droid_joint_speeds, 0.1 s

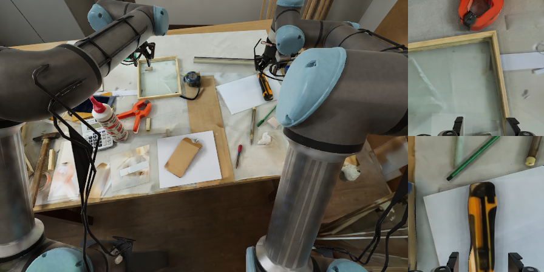R joints 85 -51 76 -115 -90 -14, 730 -241 71, 0 0 -100, -15 99 0, 56. L joints 78 -47 66 -105 -90 -13, 755 285 95, -5 2 -100, -2 100 2, 50. Camera 65 -13 766, 46 3 -89, 4 -100 -2

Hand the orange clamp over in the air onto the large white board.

[0.00, 0.00, 0.00, 0.00, 0.00, 0.00, 0.36, 0.00, -0.04, 0.04, 0.00, 0.00, 0.00, 0.43]
